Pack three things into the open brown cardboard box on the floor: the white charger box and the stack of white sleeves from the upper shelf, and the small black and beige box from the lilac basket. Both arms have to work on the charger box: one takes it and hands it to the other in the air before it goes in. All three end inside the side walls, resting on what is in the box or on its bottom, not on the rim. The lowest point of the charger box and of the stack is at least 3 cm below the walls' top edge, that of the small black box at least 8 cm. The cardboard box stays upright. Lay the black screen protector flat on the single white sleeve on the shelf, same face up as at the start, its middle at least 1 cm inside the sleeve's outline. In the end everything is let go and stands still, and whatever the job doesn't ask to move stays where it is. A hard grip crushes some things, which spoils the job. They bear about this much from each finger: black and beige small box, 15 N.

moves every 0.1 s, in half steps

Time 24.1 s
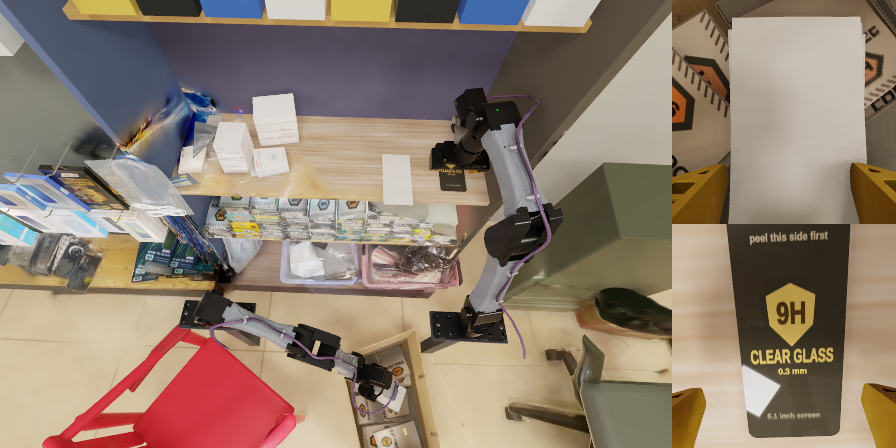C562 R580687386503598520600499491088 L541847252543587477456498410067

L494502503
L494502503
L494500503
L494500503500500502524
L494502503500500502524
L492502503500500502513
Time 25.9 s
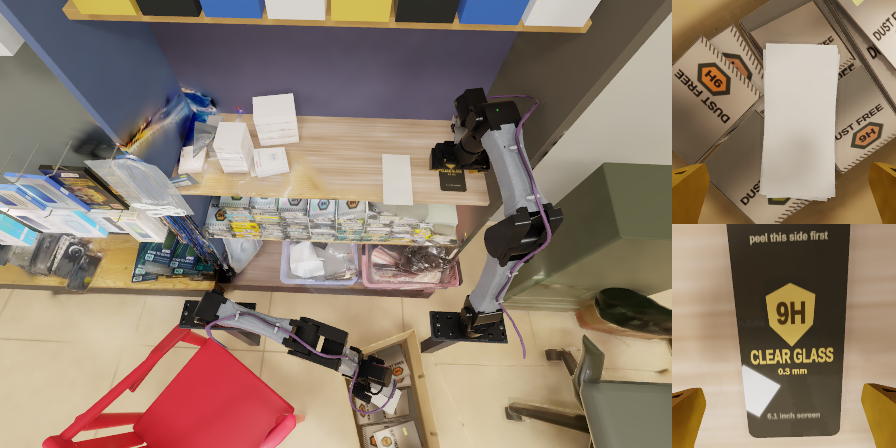C562 R580687386503598520600499491088 L535823255536591480456497410090

L550340484496500485500
L546350485496500486500
L535398488496500490500
L521442493499500494500
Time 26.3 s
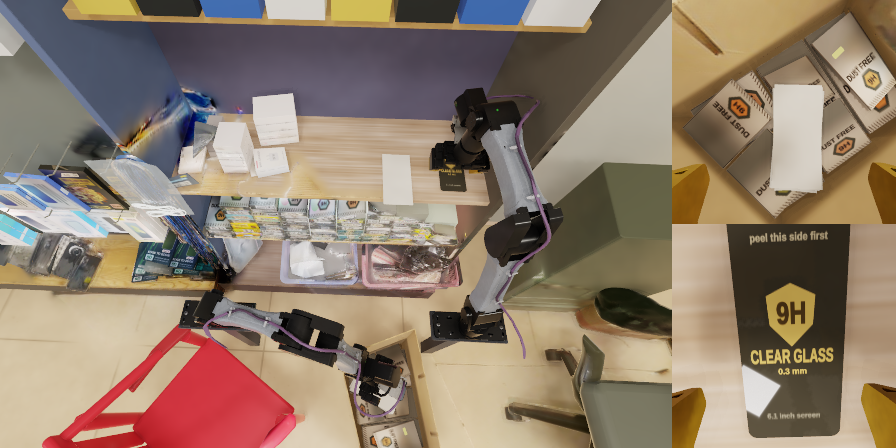C562 R580687386503598520600499491088 L540804253541588478456498410090

L512474496
L508484497
L514480496
L519476493499500494500
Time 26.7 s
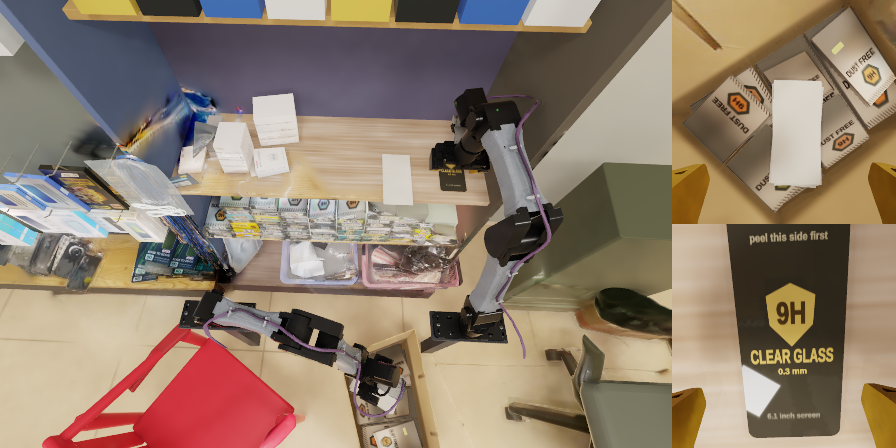C562 R580687386503598520600499491088 L539804253539589479456498410090

L521476493497500492500
L519476493497500492500
L519476493497500492500
L519478493499500494500
L514486496
L510494496
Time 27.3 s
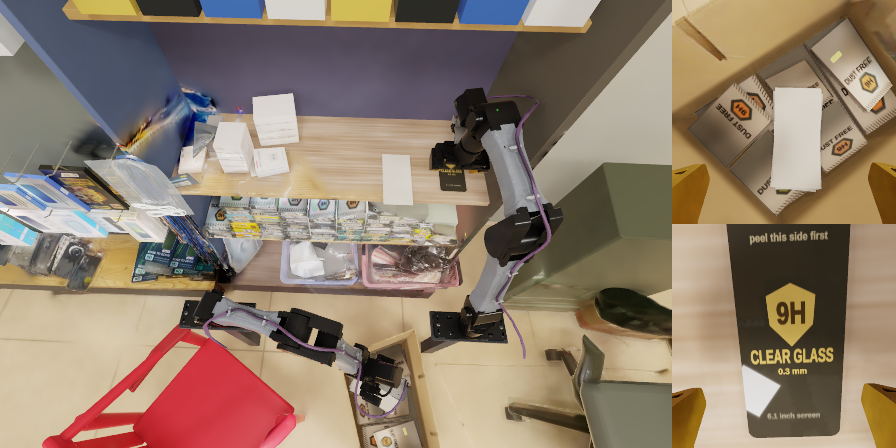C562 R580687386503598520600499491088 L540802253541588478456498410090

L508498499
L506498499
L504500499
hold
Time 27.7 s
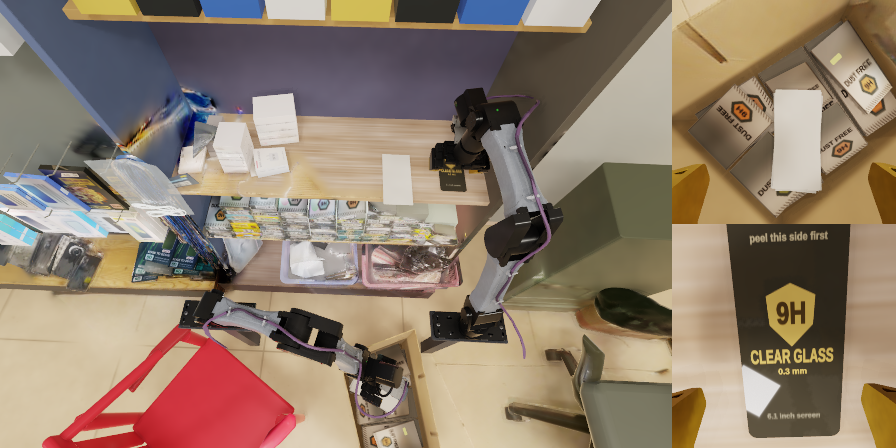C562 R580687386503598520600499491088 L541802253542588478456498410090

hold
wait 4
R503504506504500499500
R504506512506498499500
R506506511508498499500
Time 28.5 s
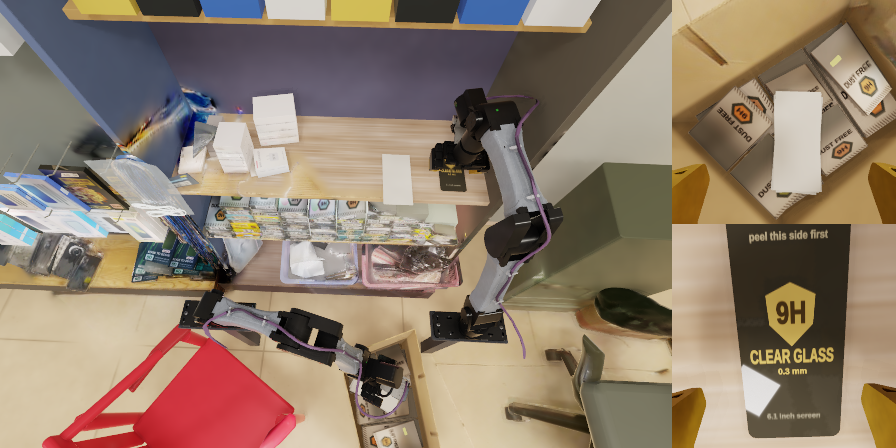C562 R580688386503598520600499491088 L541801252542588478456498410090

R508508515510498498500
R511506520514496498500
R511498520516496499500
R511496517516496499500
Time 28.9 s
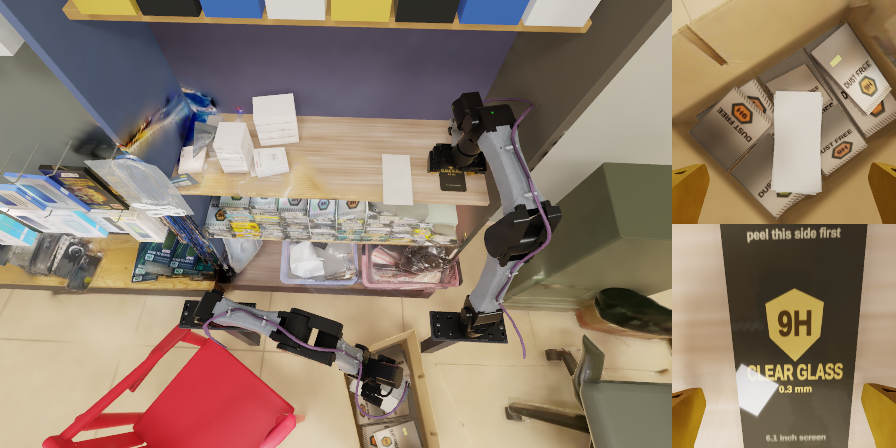C562 R580691387503598519600499492088 L541801252542588478456498410090

R510494513516498499500
R511490508516498499500
R511490508516500499500
R511492508514500500500
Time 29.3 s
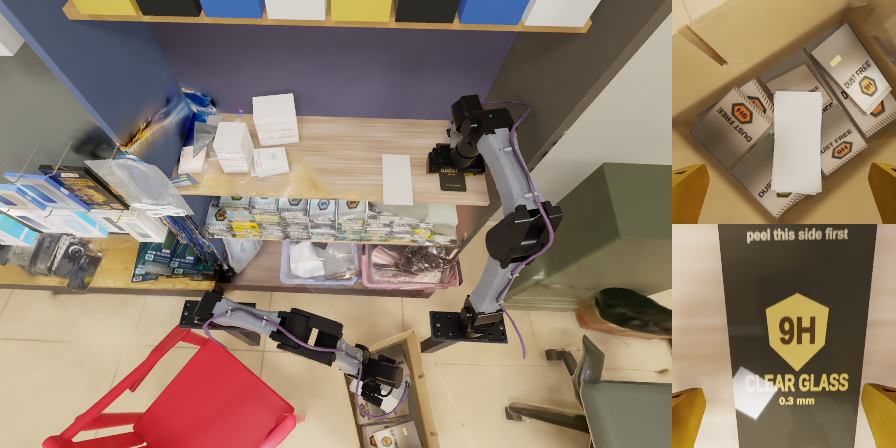C562 R580693388502598521600499493088 L541801252542588478456498410090

R511492508512500500500
R511498508512500498500
R511504506510500498500
R511508506510500498500
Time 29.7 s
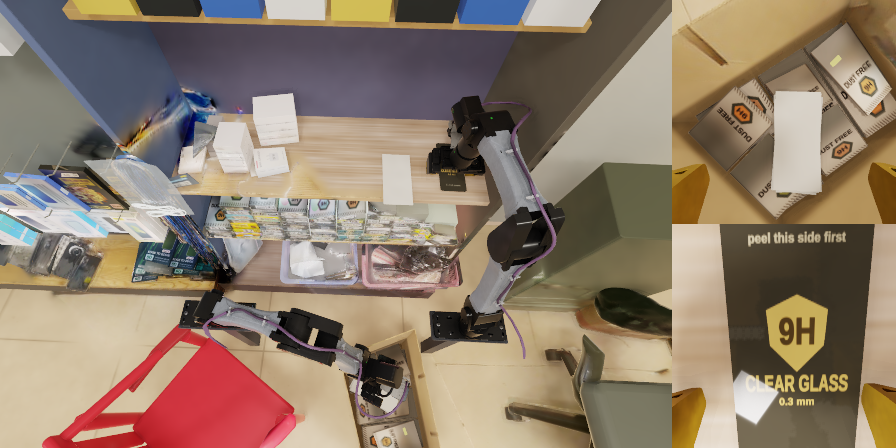C562 R580693388502597523600499493088 L541801252542588478456498410090

R511514506508500499500
R500500500500500500500
hold
hold
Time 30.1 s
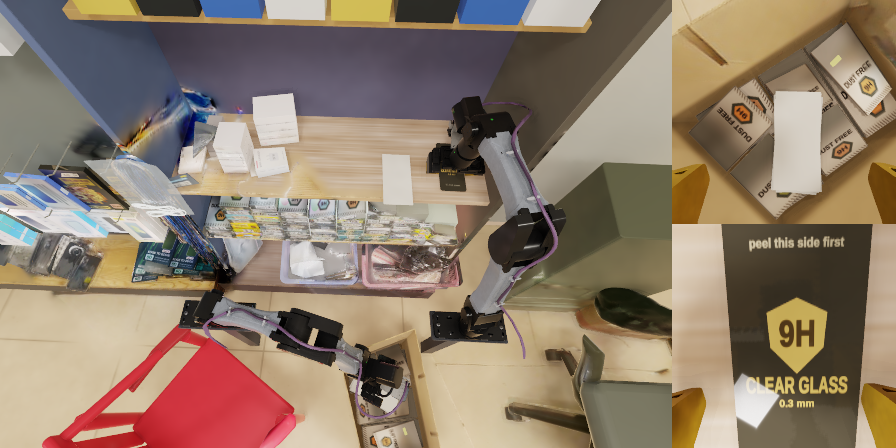C562 R580693388502597525600500493088 L541801252542588478456498410090

R504500499
R504500499
R504502499
R502502500502500500495
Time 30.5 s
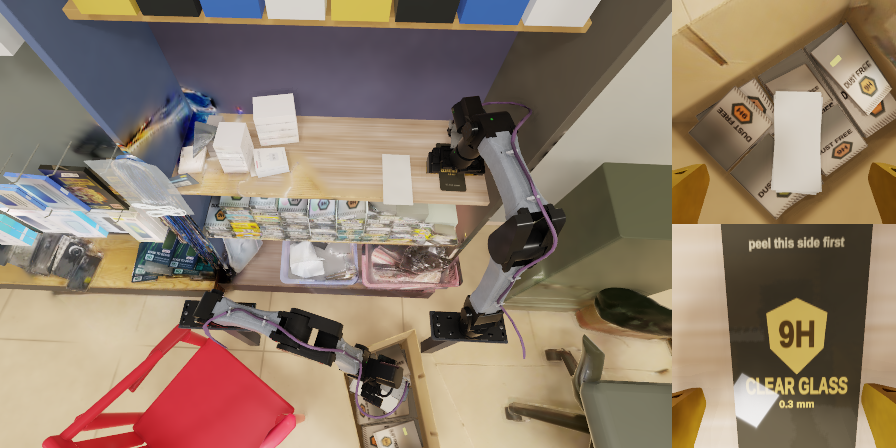C562 R580693388502597525600500493087 L541801252542588478456498410090

R502502500502500500495
R500502500502500500492
R502502498500500500492
R501502496500500500492
